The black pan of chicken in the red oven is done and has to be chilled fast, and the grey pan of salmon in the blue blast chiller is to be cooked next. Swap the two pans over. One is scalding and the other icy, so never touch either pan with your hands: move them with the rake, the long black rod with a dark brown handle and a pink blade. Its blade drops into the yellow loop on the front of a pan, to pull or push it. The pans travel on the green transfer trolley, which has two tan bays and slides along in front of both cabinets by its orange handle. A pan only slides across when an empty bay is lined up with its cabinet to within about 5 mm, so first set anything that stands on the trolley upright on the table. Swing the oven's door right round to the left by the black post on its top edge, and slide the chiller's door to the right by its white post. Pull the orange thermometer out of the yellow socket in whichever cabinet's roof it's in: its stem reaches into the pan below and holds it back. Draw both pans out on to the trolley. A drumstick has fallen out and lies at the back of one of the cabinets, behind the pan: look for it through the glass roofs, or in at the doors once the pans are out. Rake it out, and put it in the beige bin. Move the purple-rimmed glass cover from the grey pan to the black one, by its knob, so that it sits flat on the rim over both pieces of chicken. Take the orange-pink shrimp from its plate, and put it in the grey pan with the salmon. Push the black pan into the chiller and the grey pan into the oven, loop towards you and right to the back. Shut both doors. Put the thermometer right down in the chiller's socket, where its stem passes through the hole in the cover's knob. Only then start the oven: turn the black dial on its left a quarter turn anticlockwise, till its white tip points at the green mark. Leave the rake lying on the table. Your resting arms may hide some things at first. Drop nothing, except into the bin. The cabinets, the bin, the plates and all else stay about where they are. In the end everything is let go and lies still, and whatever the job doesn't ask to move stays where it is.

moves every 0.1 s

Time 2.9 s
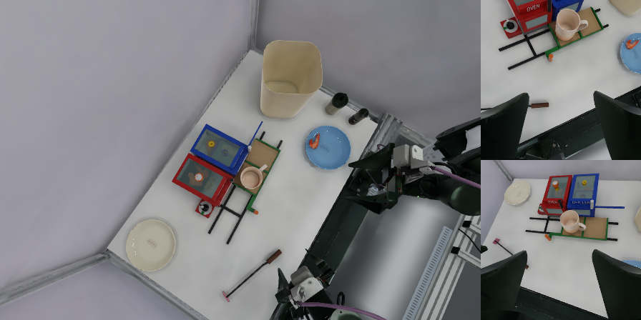C580 R568642264407531520528523593086 L535661211458555572580485558087

R491512500501498497460 L490506508501501501466
R481524500502496494460 L479513515502501503466
R480525499502495494460 L477512517503501503475
R475526497501493494487 L474509523505503505500
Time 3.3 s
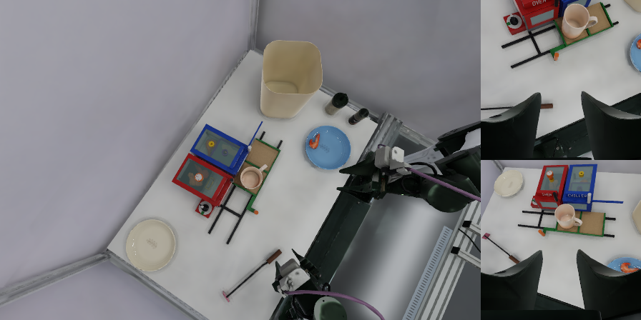C580 R564649265410538519528518594040 L530668212457558569579487560053

R472524493501491494492 L473502528508505507500
R468528494501491494500 L467506533509505508500
R473522494501492495500 L473504528508505507500
R473523493501491496500 L472502529508505507500
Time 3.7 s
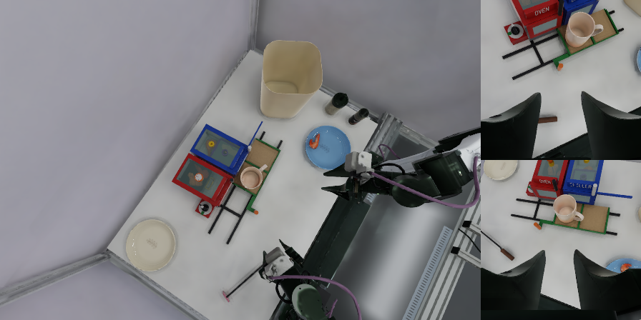C580 R557660265413547515524514596036 L522674218457555571580487559053

R471521494501491496500 L471499531509505508500
R467526496501491495500 L465502533510505509500
R472521496501492496500 L471503527508504508500
R472523495501491496500 L471503527508505508500
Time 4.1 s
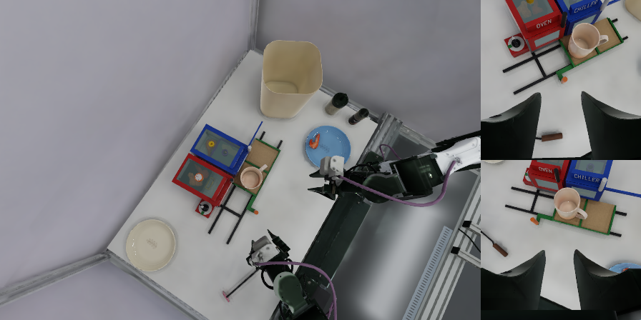C580 R550669264417555510519510598036 L514679225457552574582488556053

R472523495501491496500 L470499528509505509500
R467526497501491496500 L464502532510504510500
R472522497501493497500 L470502526508503508500
R472524497501492496500 L470502526508504508500
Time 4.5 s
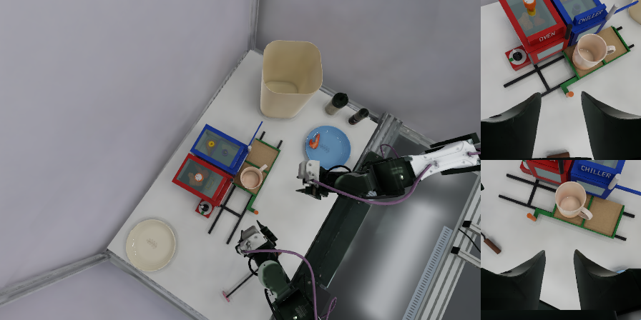C580 R543679264421561506513507599036 L506685231457548576583489554053

R471523497501492496500 L469499527509504509500
R466526498502491496500 L463501529510504510500
R471520499502493497500 L470502524508503508500
R470517498501492498500 L470502524507504509500
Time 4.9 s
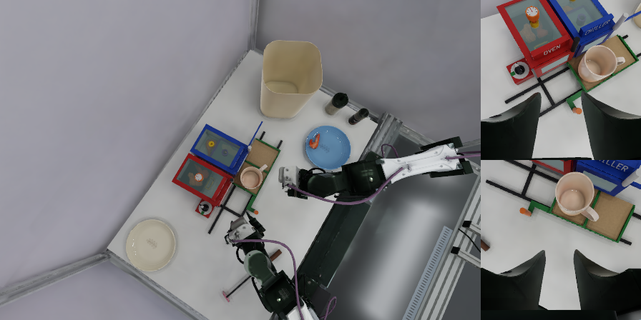C580 R536691263428570503507504600036 L498690238456544578584490553053

R469513498501492499500 L469499525508504510500
R463515499501492498500 L463501528509504510500
R468511499501494499500 L469501523508503509500
R469515499501493499500 L468500523508503509500
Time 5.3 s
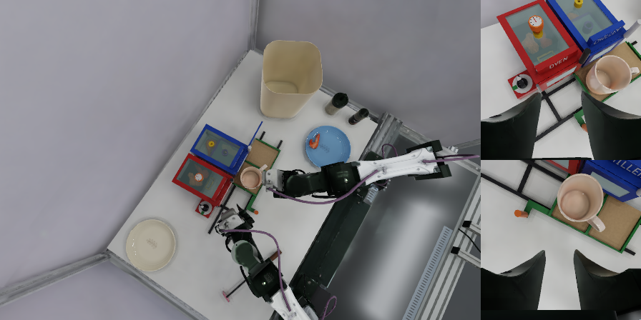C580 R529700263434575500501502600036 L490696244457541580586491551053

R470515499501493499500 L467497525509504510500
R465517500501493499500 L462499528510504511500
R470512500501495501500 L468496522508503509500
R476510500500496502500 L467490524509503511500
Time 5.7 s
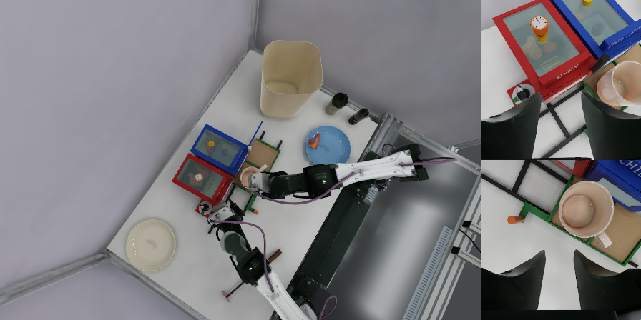C580 R522708262439580498496500600036 L482705249458540581587492549053

R480504500499498504500 L464481528511504513500
R478502500499499506500 L457481533513504514500
R480502501499499506500 L464483525511503512500
R483498501499500505500 L466487524509503511500
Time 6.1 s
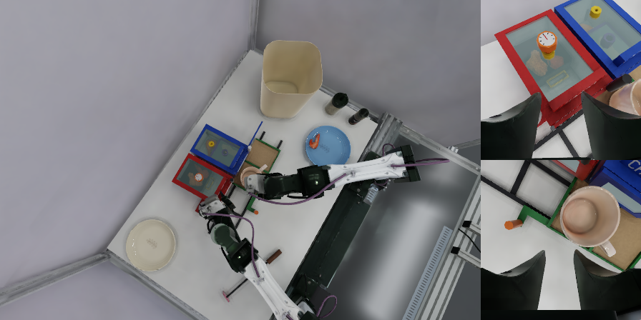C580 R519712262439579497494500600036 L474709256458534584588494547053

R487494502499500505500 L467485526509503511500
R489493502499500505500 L463483531510503512500
R490493502499500505500 L471488522508502510500
R490493502499500504500 L477489518506501508500
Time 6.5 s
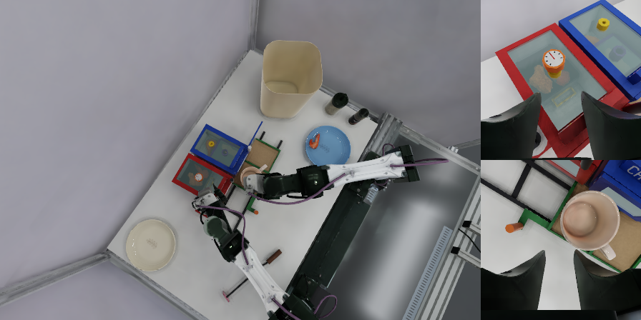C580 R518711262438578496494500600036 L467711263458529586589496545053

R492494502500500503500 L481486517506501507500
R494495501 L481487520505501506500
R496496500 L483488519505501506500
R498497499 L486487517504501506500
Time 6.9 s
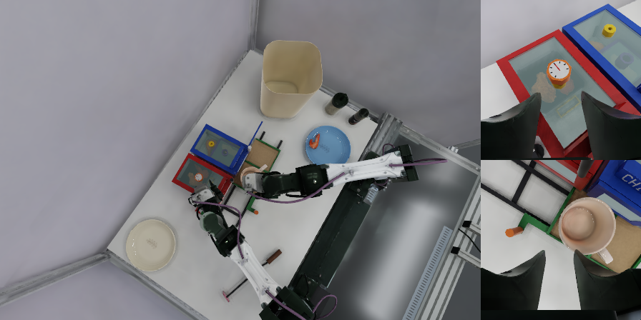C580 R517711263436577496494500600036 L463713266457527586589497545053

R499498499 L489487515504501505500
L490488515504501505500
L490488515504501505500
L491489514504501505500
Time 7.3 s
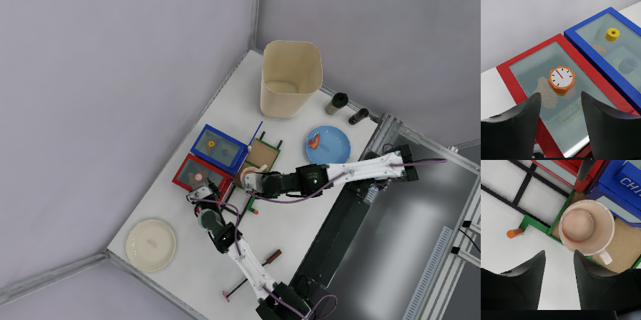C580 R516710262436576496494501600036 L461713269457526587589497545053

R502502500 L490489514503501505500
R502502500 L492489512503500504500
R502501500 L493488509503500504500
R502502500 L495488507503500504500
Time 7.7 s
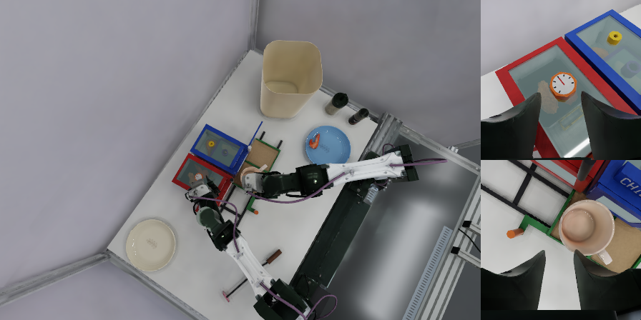C580 R516710262436576496494501600036 L460714270457525587589497545053

R502501500 L495488506503500504500
R501501500 L494488505503500504500
R502501500 L494488505503500504500
R501501500 L495488505502500504500
L496488504502500503500
